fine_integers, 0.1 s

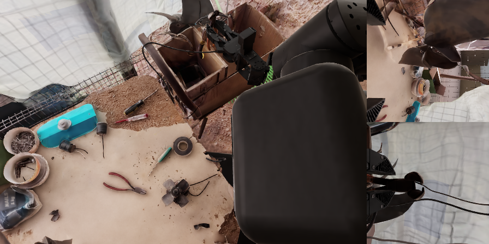R 159 -579 154, 65 -76 -7, -75 -65 10, 26. L 267 220 187, 96 -14 -25, -14 -99 1, 108. Camera 182 52 816, 5 -35 -94, -99 -13 0
15872,-57930,15383,17925,-7198,15941,2576,26707,21999,18654,24064,-1622,18622,10800

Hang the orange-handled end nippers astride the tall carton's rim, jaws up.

15841,-58160,12092,17901,-7248,15973,0,26707,21999,18654,24064,-1623,18622,10800
